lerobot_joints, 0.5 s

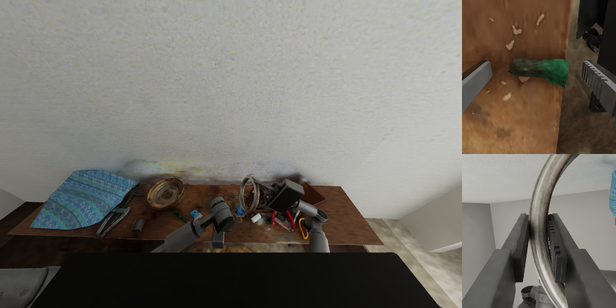R joints 111 -107 -50 -65 78 103 -4, 496 -106 286, 31 90 30, -6 33 -94, 13. L joints -100 -112 151 -82 2 108 28, 381 57 16, -1 2 -100, -100 2 1, 67. Torso joints 400. Base. Camera 139 1 753, 77 0 -64, 0 -100 0
{"right_j1.pos": 111.1, "right_j2.pos": -106.7, "right_j3.pos": -49.5, "right_j4.pos": -65.4, "right_j5.pos": 77.7, "right_j6.pos": 102.9, "right_j7.pos": -3.8, "right_grip.pos": 15, "left_j1.pos": -100.0, "left_j2.pos": -112.4, "left_j3.pos": 150.7, "left_j4.pos": -82.5, "left_j5.pos": 2.0, "left_j6.pos": 107.9, "left_j7.pos": 28.4, "left_grip.pos": 73, "t1.pos": 400.0, "forward.pos": 0.0, "left.pos": 0.0, "turn_left.pos": 0.0}

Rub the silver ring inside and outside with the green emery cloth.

{"right_j1.pos": 111.1, "right_j2.pos": -106.7, "right_j3.pos": -49.5, "right_j4.pos": -65.4, "right_j5.pos": 77.7, "right_j6.pos": 102.9, "right_j7.pos": -3.8, "right_grip.pos": 0, "left_j1.pos": -98.5, "left_j2.pos": -113.2, "left_j3.pos": 149.6, "left_j4.pos": -82.2, "left_j5.pos": 4.5, "left_j6.pos": 107.2, "left_j7.pos": 29.6, "left_grip.pos": 70, "t1.pos": 400.0, "forward.pos": 0.0, "left.pos": 0.0, "turn_left.pos": 0.0}
